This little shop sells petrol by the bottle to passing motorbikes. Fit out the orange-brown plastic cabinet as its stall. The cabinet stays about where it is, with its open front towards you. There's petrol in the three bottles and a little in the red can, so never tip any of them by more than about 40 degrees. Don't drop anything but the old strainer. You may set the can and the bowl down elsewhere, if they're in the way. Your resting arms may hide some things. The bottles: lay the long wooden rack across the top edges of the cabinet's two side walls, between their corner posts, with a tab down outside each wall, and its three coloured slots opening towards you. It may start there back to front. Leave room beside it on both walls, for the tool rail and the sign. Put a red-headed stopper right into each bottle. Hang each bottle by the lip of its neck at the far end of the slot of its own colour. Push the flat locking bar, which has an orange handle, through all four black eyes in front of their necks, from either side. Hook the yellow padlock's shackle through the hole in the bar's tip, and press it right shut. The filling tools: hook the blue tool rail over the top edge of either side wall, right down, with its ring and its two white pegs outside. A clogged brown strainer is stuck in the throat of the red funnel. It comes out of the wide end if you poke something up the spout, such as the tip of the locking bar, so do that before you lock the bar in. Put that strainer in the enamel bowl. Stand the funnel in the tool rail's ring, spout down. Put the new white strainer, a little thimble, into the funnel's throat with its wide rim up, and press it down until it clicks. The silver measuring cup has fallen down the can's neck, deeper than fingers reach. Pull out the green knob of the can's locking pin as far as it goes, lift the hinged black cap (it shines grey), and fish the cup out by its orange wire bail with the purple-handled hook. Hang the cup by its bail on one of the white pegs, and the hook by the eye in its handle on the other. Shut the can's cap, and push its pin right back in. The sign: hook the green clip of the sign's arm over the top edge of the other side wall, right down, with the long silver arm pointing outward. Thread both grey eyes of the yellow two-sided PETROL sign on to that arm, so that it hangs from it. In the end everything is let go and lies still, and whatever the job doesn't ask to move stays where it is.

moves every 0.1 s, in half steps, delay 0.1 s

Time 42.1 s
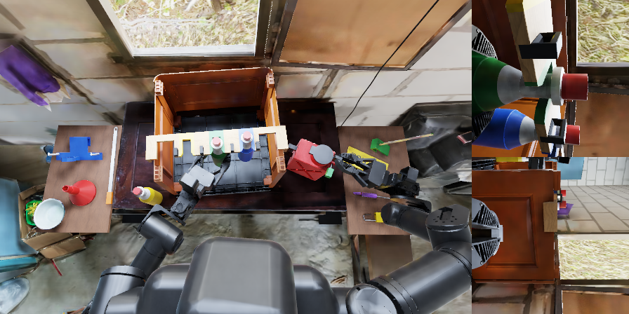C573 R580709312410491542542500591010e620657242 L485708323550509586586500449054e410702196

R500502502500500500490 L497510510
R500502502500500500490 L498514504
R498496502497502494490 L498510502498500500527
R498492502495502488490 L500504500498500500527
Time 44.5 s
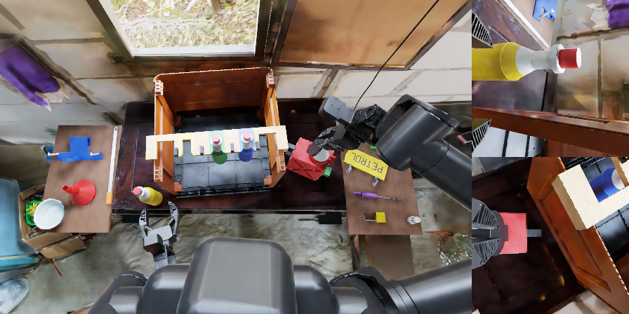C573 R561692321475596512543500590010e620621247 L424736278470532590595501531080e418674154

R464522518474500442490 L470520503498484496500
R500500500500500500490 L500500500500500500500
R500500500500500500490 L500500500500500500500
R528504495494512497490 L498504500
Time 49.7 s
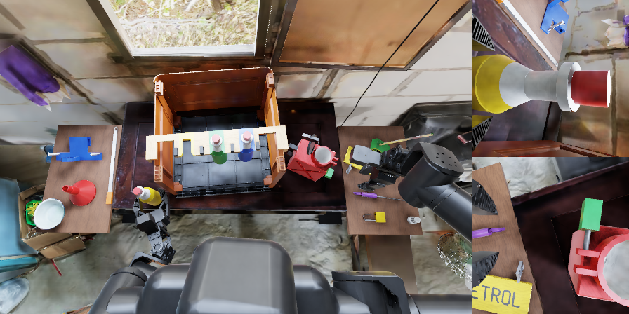C573 R607726294495600496528506596042e628626225 L413744290463535586592500540065e411685166

R582600457502480476500 L498500500500500500460
R561582468500486480500 L500500500500500500460
R538562478500492484500 L500500500500500500460
R518530494501496492500 L500482500500500500460
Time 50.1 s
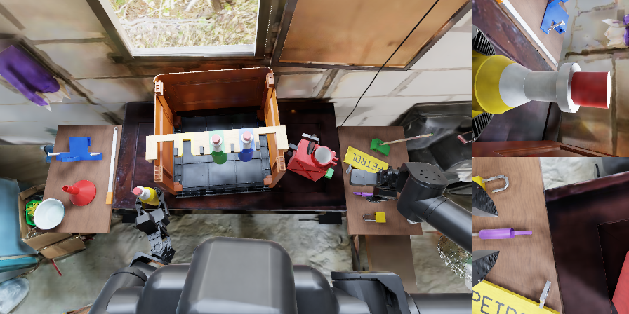C573 R621743288510599497516501599040e628628224 L413744290463535586592500540055e410685166

R504510498 L500464500
R504498504 L498450502
L498448502e498482484
L509454475498496498490e509470469
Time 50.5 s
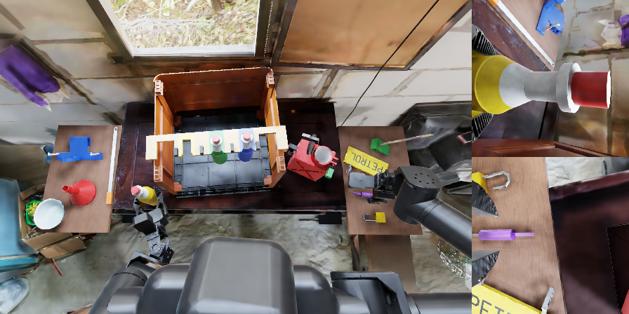C573 R622746287512599498515501599040e629631224 L414739290463536586592500540055e409682164

L523456447493494495490
L564460439495512486490
L597458446498530482490
L613460468501540486490
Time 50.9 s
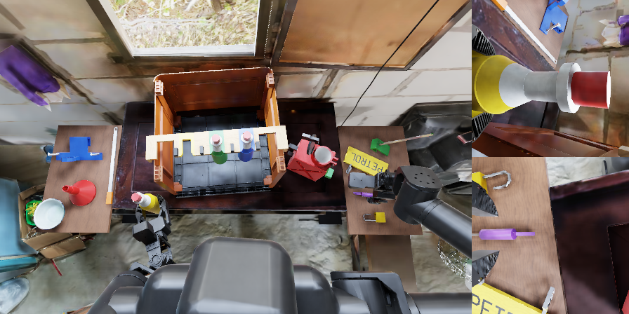C573 R622746287512599498515500599040e629631224 L422731281469541586593496536055e408673158

L617460488503544488490e472464497
L616454514507542491490e481496510
L611452527508538497490
L598446556511526505490
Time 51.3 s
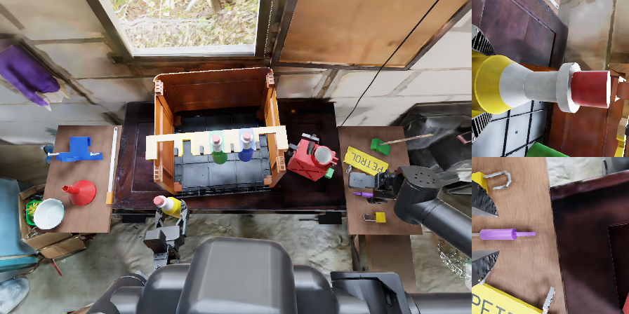C573 R622746287512599498515500599040e629631224 L446724279499541591599489506055e403668158

L582442576513516511490
L551446601513504511490
L526454614511496511490
L506464600509494507490
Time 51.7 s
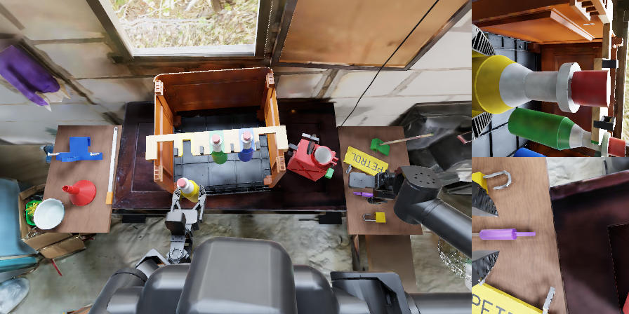C573 R622746287512599498515500599040e629631224 L459718294504538592600497497055e406683168

L500472578508496503490
L496488543
L496490519
L498494504
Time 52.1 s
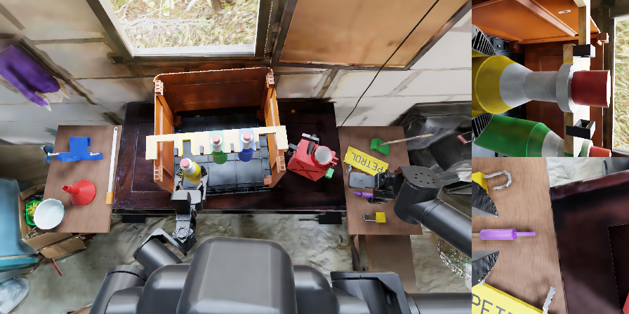C573 R622746287512599498515500599040e629631224 L460714307501535594600500499055e412695178

L498494502
L498494502
L498494502
L498494502
L498494502
L498494502
L498494502
L500496502
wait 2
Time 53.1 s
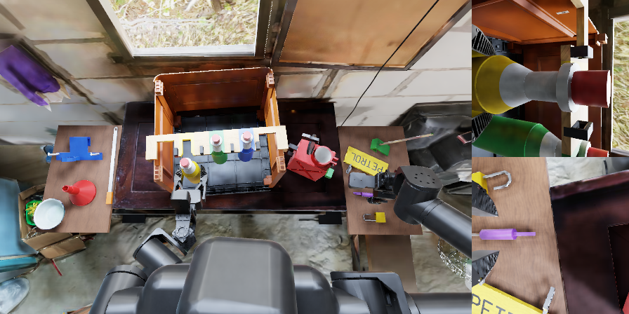C573 R622746287512599498515500599040e629632224 L460714307501534594600500499055e413696178

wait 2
R498522502502498502500 L501500512498500500490
R496544502504496504500 L501502526494500501490
R498558496 L498500536
R504556498 L496494541
R502540498 L496500539
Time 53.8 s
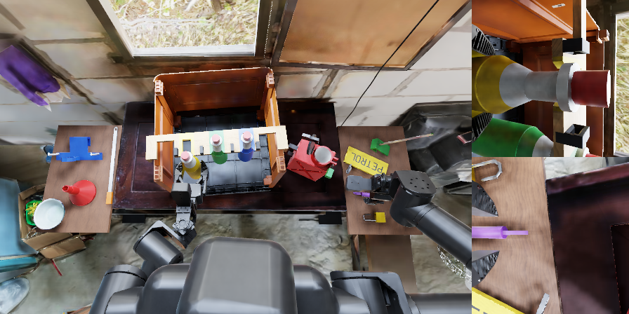C573 R623754288511599500513499599040e629640221 L460714312501537593600500499055e415699183

R500524498 L496500539
R500510502500498500460 L494500539
R498506498500498500460 L496500541e496514543
R498500500500500500470 L495502531e492510535
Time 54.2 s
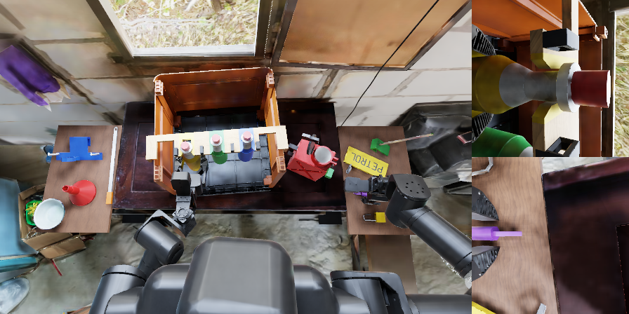C573 R623758288511599500513499599023e628647219 L460714320501537593600500499055e418703190

R498500498500500500485 L496504521
R498500498500500500485 L497512508
R498502498500500500485 L498516502
R498484498 L500512500500500500526
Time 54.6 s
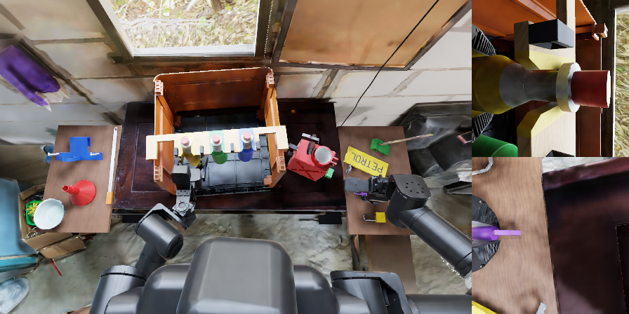C573 R623758288511599500513498599016e628645220 L459715324501536593600500499055e417704194

R498466498 L500508498498500500526
R502454504 L502506498498502500523
R500456500 L500506498498500500511e486496505
R496446502502500504490 L507506471e482488484
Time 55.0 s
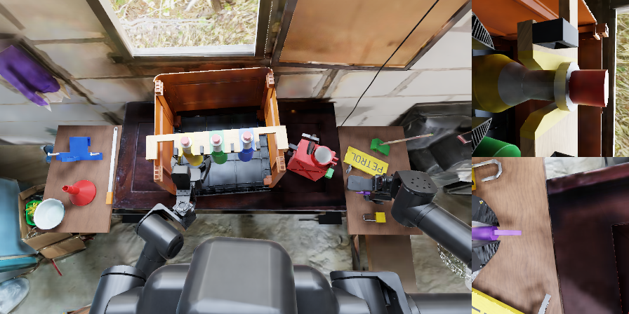C573 R623752288511599500513498599016e629635222 L459715324501536593600500499079e416704193

R492436505505500508490 L519508446
R482418522518506518490 L525512429
R465410532529512529490 L525512429
R463406536534518535490 L520516416494506503500
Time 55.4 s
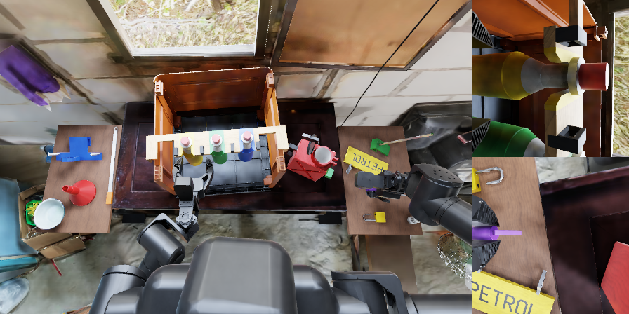C573 R618737291499600510517491598016e626617224 L462714314500535594600500500080e413700187

R459412534534520541490 L514520402492512505500
R461412530535522543490 L486534387489514509500
R465410528535524543490 L463544377485516512500e416380422
R462408526533526543490 L431554390482514518500e413366438
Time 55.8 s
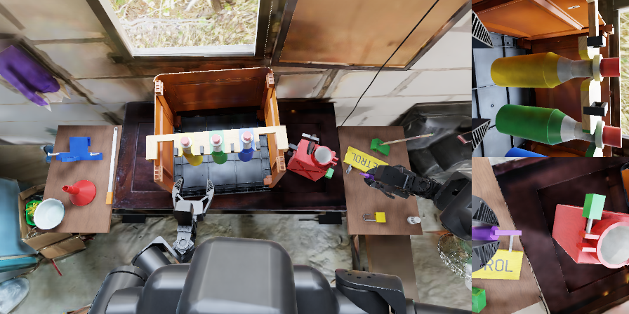C573 R609718299473589537537474589016e623604215 L461717295506538592600504492080e402686175

R458406524531526545490 L408558407482510524500
R454404523531526547490 L385556437485506528500
R454404521531526547490 L373560457485502530500
R448406521529526547490 L362552486485496532500
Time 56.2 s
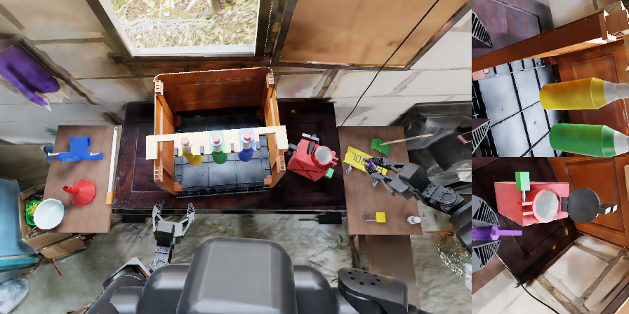C573 R600698305457565562562472573016e621601206 L443726281505547588597518485080e388663168

R444406522527526548490 L360548502485492534500
R436408523525526550490 L360534526489486533494e500500500
R432410523525524550490 L361530538489484531494e505524506
R422422526523522552490 L363518554491480529493
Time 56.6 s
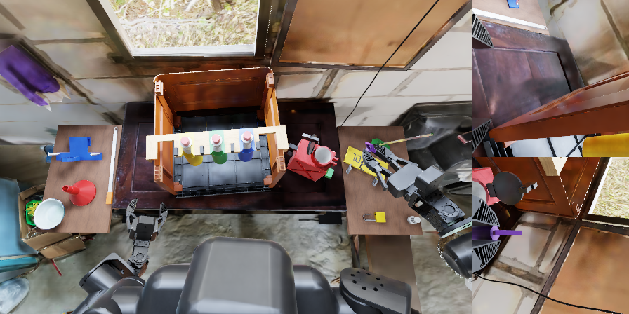C573 R589678311454535582583484553016e621603200 L415734283488554583592538489078e384658169

R414434529522522556490 L363512560491476529500
R430476521515516545490 L368504568493474527500
R449512513509508531490 L373500571492474525500
R476518504503504514490 L375494571490472521500
